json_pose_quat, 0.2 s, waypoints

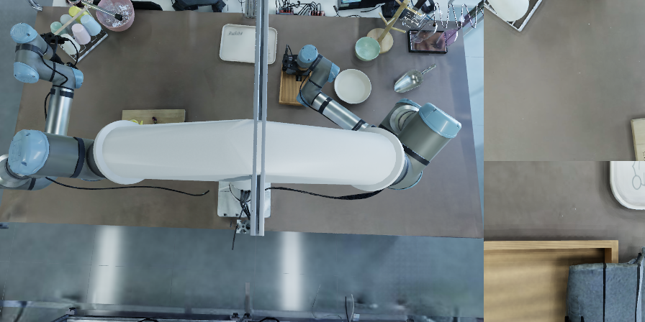R 626 -266 40, 19 -1 -98, 98 -7 19, 9. L 457 807 288, -2 3 -100, -8 -100 -3, 88. Camera -183 14 1632, 20 0 -98, 3 -100 1
{"right": {"position": [0.626, -0.266, 0.040], "rotation": [0.071, 0.727, 0.679, 0.066], "gripper": 0.009}, "left": {"position": [0.457, 0.807, 0.288], "rotation": [0.015, -0.999, 0.042, 0.009], "gripper": 0.088}}

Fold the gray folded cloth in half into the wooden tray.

{"right": {"position": [0.591, -0.263, 0.033], "rotation": [0.076, 0.727, 0.679, 0.073], "gripper": 0.000}}
